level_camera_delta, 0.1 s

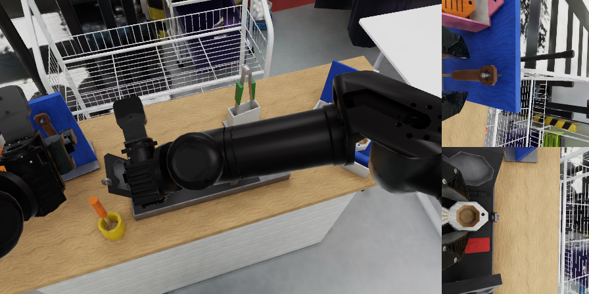R -147 643 376, -15 84 52, 95 -2 30, 41. L -335 556 400, -34 60 73, 91 1 42, 42. Camera 835, 0 83 56, 100 0 0

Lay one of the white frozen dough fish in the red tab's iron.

R501505500500500500512 L495509511500500500499
